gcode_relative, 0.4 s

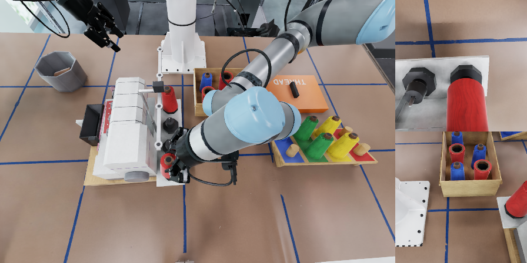R 264 -218 302, 1 50 -87, 100 -3 0, 70. L 682 -44 245, -1 -50 -87, 100 -3 0, 49. Camera 801 6 705, -41 7 -91, 6 100 5

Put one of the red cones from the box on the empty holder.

T2 G91 G1 X0.3 Y0.9 Z-9.7 A0.0 B0.0 C0.0 S9.0
